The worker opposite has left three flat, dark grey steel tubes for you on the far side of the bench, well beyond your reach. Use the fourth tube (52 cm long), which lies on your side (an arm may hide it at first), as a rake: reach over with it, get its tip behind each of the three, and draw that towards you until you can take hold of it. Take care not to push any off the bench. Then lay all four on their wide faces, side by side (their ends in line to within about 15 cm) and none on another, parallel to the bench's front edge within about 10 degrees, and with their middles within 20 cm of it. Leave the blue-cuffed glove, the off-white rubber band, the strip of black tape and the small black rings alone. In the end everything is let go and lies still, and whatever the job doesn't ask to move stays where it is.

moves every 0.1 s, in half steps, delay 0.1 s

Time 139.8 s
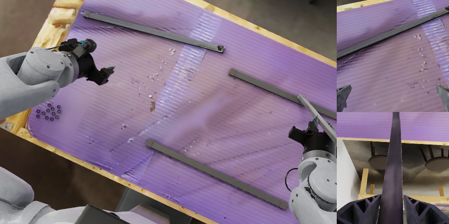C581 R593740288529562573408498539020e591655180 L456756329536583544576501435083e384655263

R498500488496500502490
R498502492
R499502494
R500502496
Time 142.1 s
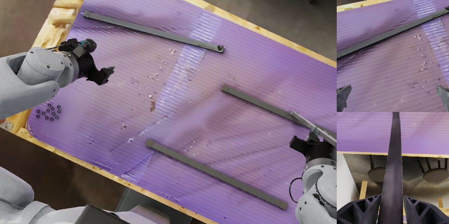C581 R591738280525570567408496539020e594648176 L456756329536583544576501435083e384655263

R496490475496498505490
R498490479495498503490
R498490479493500504490
R497490477493500504490
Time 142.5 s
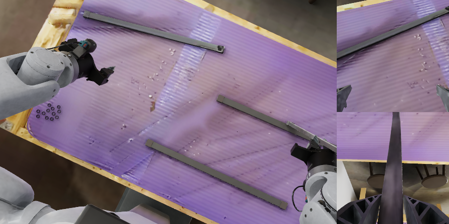C581 R590737275522574564408495538020e595644174 L456756329536583544576501435083e384655263

R498492479495500503490
R497492477495500503490
R496492475493498504490
R496494479493498504490
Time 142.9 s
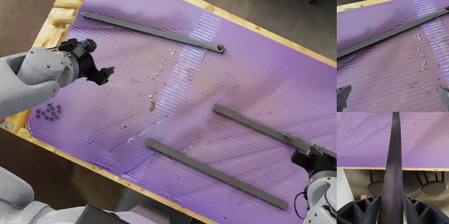C581 R589736270520578560408494539020e595639172 L456756329536583544576501435083e384655263

R498494479496500505490
R494492476494500505490
R496494479495500503490
R496494479495500503490
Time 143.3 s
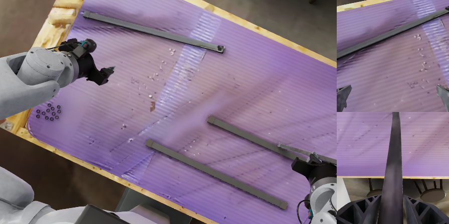C581 R587735265517581556408492539020e596635171 L456756329536583544576501435083e384655263

R496494475494500505490
R498496479495498503490
R498496479495498503490
R494496476494500505490
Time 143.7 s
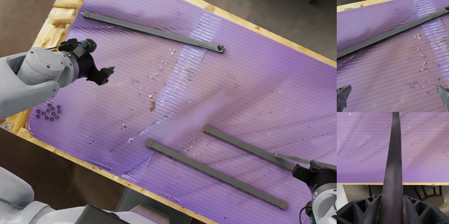C581 R587734261514584553408491539020e596631169 L456756329536583544576501435083e384655263

R495498478493500504490
R496498479495500503490
R497498481495500503490
R497498486
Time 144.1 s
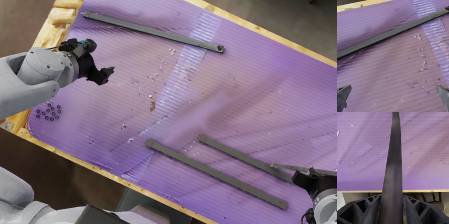C581 R585734256512587548409490539020e596628169 L456756329536583544576501435083e384655263

R497498490496500502490
R497500490
R501492497
R504484503
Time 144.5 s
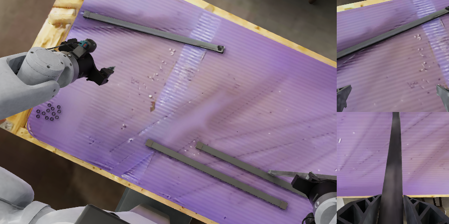C581 R585734253511588546409490540020e596626168 L456756329536583544576501435083e384655263

R504476507
R505468509
R506466511
R507466510
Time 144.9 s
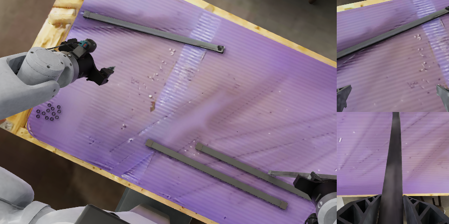C581 R585730254510588546409490540020e596623167 L456756329536583544576501435083e384655263

R506478508
R505490506
R503496505
R503496505
